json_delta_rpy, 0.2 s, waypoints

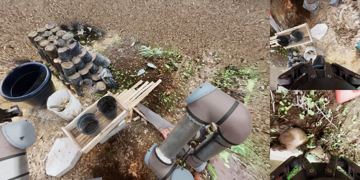R 223 -548 129, -7 -77 -64, 100 -2 -9, 76. L 314 460 538, 41 10 -91, -38 92 -7, 40. Camera 4 -24 1112, 56 -6 -83, -12 -99 0

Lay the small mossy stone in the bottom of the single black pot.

{"right": {"position": {"x": 2.0, "y": -0.2, "z": -4.0}, "rotation": {"roll": 0.1, "pitch": -0.1, "yaw": -0.6}}, "left": {"position": {"x": -0.6, "y": 0.0, "z": -0.1}, "rotation": {"roll": -0.1, "pitch": -0.1, "yaw": -0.2}}}
